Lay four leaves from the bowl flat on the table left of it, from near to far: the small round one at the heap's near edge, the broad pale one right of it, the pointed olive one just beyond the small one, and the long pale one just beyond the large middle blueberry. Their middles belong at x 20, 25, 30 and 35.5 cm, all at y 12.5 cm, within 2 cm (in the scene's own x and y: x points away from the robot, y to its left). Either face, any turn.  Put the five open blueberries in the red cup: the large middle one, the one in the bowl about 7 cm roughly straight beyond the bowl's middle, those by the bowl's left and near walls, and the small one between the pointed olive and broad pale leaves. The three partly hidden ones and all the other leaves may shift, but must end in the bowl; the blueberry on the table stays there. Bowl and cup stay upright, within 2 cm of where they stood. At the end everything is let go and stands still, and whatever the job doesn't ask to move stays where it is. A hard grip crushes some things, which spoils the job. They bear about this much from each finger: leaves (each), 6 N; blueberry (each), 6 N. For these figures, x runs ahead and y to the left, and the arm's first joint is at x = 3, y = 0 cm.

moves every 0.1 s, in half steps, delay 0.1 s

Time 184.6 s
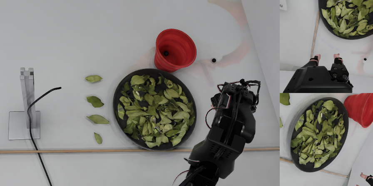C560 R594650314531595505533495406029

hold
hold
hold
hold
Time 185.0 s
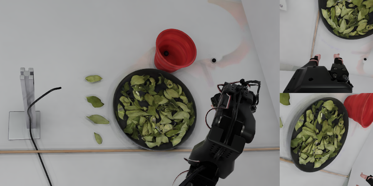C560 R594650314531595505532495406029

hold
hold
hold
hold
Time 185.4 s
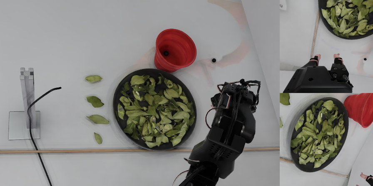C560 R594650314531595505532495406029

done
